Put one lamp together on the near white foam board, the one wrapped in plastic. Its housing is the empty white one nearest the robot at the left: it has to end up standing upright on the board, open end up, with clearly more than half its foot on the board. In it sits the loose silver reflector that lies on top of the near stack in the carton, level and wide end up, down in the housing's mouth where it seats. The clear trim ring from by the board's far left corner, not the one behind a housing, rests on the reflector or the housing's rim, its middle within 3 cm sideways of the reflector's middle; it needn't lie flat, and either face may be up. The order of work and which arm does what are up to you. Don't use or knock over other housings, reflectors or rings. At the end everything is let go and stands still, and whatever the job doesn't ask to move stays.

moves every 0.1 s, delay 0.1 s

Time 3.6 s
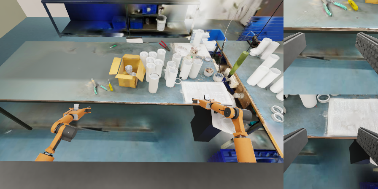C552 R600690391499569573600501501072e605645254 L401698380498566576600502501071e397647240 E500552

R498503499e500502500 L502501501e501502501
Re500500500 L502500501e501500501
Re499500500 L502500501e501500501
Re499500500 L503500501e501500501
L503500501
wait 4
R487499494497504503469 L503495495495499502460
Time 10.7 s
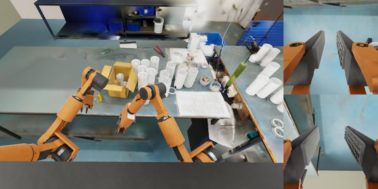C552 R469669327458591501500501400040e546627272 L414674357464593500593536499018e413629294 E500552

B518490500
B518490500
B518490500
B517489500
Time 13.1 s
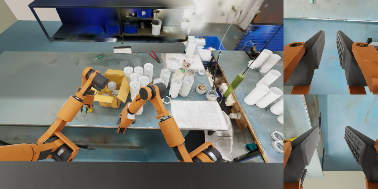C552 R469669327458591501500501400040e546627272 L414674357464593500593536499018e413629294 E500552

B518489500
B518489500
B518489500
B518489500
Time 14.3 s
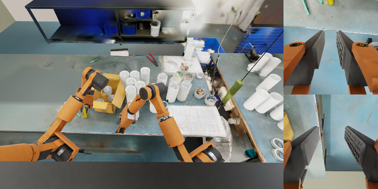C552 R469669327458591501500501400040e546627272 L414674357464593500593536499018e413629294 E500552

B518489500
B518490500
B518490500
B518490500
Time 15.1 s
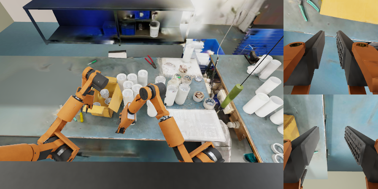C552 R469669327458591501500501400040e546627272 L414674357464593500593536499018e413629295 E500552

B518489500
B518489500
B518489500
B518490500
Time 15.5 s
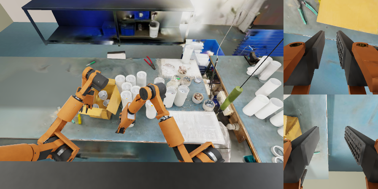C552 R469669327458591501500501400040e546627272 L414674357464593500593536499018e413629294 E500552

B518490500
B518490500
B518489500
B518489500
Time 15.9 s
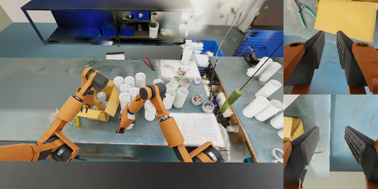C552 R469669327458591501500501400040e546627272 L414674357464593500593536499018e413629294 E500552

B517489500
B517489500
B517489500
B518490500
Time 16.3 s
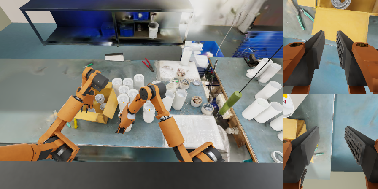C552 R469669327458591501500501400040e546627272 L414674357464593500593536499018e413629295 E500552

B518490500
B518490500
B518489500
B518489500
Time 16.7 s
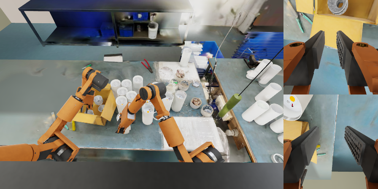C552 R469669327458591501500501400040e546627272 L414674357464593500593536499018e413629294 E500552

B518489500
B518489500
B518489500
B518489500
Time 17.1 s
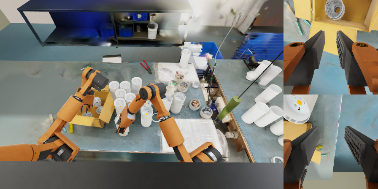C552 R469669327458591501500501400040e546627272 L414674357464593500593536499018e413629294 E500552

B518489500
B517490500
B517490500
B517490500
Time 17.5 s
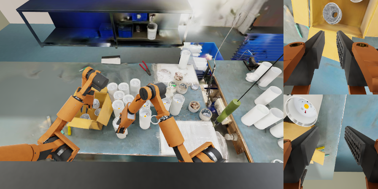C552 R469669327458591501500501400040e546627272 L414674357464593500593536499018e413629295 E500552

B518489500
B518489500
B518489500
B518489500
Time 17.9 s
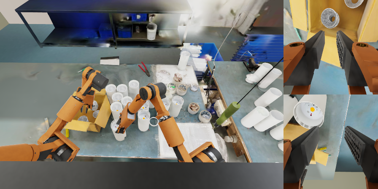C552 R469669327458591501500501400040e546627272 L414674357464593500593536499018e413629294 E500552

B513492500
B509494500
B505497500
hold
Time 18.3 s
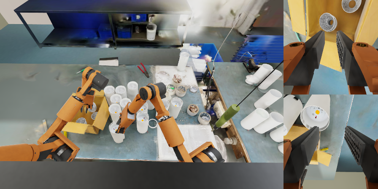C552 R469669327458591501500501400040e546627272 L414674357464593500593536499018e413629294 E500552

hold
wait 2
R496510501
R492520501
R489528501499501500500
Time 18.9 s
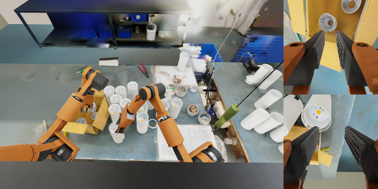C552 R467671328458591501500501400040e547627272 L414674357464593500593536499018e413629294 E500552

R487532502e511503510
R490526501e514503513
R495519503
R497510501
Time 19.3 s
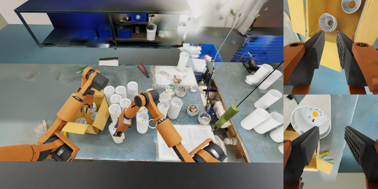C552 R463683328458591500499500400040e550628274 L414674357464593500593536499018e413629294 E500552

R499503500
hold
hold
R495509499500499500493
R491518498500499500493
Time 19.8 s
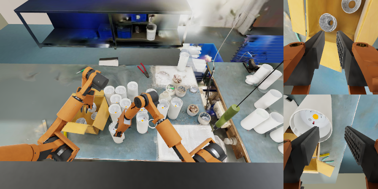C552 R463685329458591500499500400040e550629274 L414674357464593500593536499018e413629294 E500552

R492520498500500500494
R495520499e507502507
R497518500e510502509
R498516501
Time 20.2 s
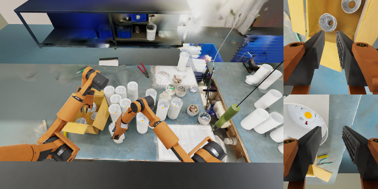C552 R459693327458591500500500400033e550629275 L414674357464593500593536499018e413629294 E500552

R499509500500500500466
R500503500500500500466
R500500500500500500477
R500500500500500500495
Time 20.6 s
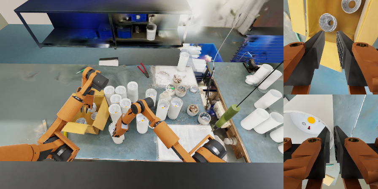C552 R459696328458591500499500400005e551629276 L414674357464593500593536499018e413629294 E500552

R500501500500500500495
R500501500500500500495
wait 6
R500486500
R501472500
R524475496
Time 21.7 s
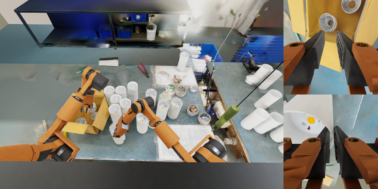C552 R460693327459591500499499400005e553630276 L414674357464593500593536499018e413629294 E500552

R545483490e539522495
R558494487e549526491
R562500486 Le493499503
R562502486 Le492499503
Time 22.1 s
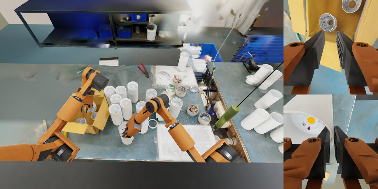C552 R479686323458591500499500400005e566636273 L414674357464593500593536500018e413629295 E500552

R563502487
R563501488 L497513501
R563501488 L494525502
R563501489 L491531502
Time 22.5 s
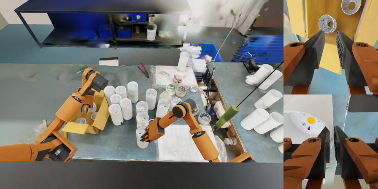C552 R505686318458591500499500400005e585643265 L413677358464593500593536499018e411629295 E500552

R564501490e541507475 L491532502
R563501491e538505475 L491533502
R561502491 L491533502
R548505493 L491533502
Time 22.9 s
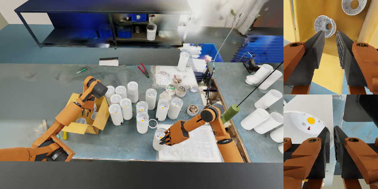C552 R531686313458591500500500400005e602645256 L410691359464593500593536499018e408631291 E500552

R537508495 L491533502
R521515497 L492528502
R506520499 L493524501
R501513500 L496513501
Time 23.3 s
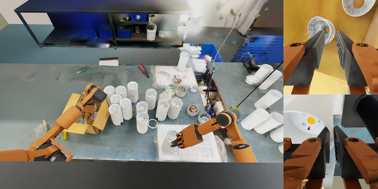C552 R544691312458591500499499400005e613645250 L406703360464593500593536499018e406632289 E500552

R500504500 L498504500
hold
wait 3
R500502500
R500504500
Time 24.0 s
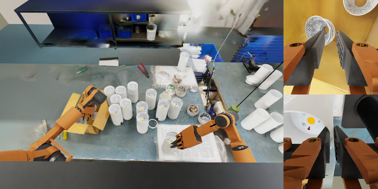C552 R544693312459591500499499400005e613645249 L406706359464593500593536499018e406633289 E500552

R500505499
R500504500
R500504500
R500504500
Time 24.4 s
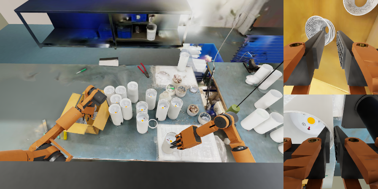C552 R544694312458591500499500400005e613645248 L406706359464593500593536499018e406633289 E500552

R500505500
R500500500
R500500500
hold
